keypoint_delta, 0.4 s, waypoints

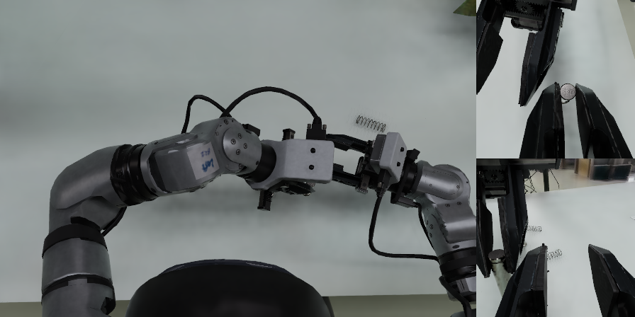R 112 579 158, -94 7 33, 33 1 94, 31. L 99 579 110, 70 71 -11, -13 -3 -99, 12. Camera 718, 0 97 24, 100 0 0

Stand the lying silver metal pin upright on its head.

R520488511502532497508532507 L527529495493509512490508489
